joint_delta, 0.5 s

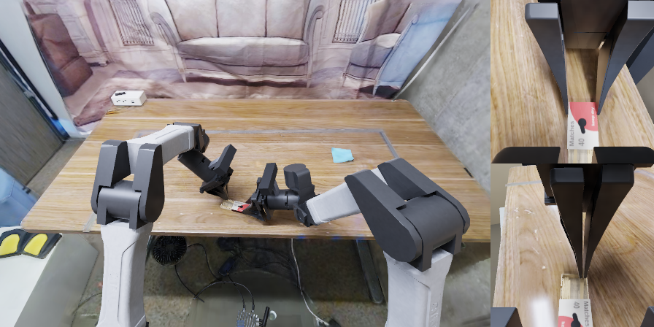R joints 23 119 54 34 -47 -23, 375 33 14, 24 90 -35, 96 -27 -2, 29. L joints -8 134 106 -71 44 100, 407 105 28, -20 -68 -71, -97 26 2, 1. Camera -14 25 626, 69 2 -73, 2 -100 -1

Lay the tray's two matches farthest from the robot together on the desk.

R500500500494502495471 L500503502498475501499
